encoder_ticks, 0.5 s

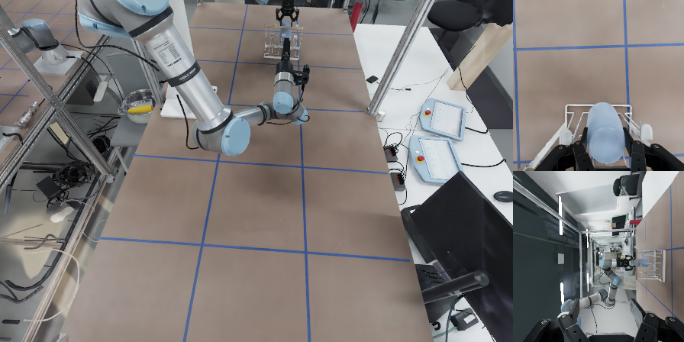R joints 41 -48 62 46 111 122, 481 -46 371, 2 98 18, 0 18 -98, 88. L joints -64 -94 -101 -100 -129 -123, 508 569 156, 1 1 -100, 100 -4 1, 62. Camera 412 -1135 1005, -2 57 -82, 100 6 1
2516,1504,2756,2576,3311,3439,88,1321,978,900,907,583,648,62

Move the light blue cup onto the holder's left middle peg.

2516,1504,2756,2576,3311,3439,88,1332,980,917,873,586,635,78
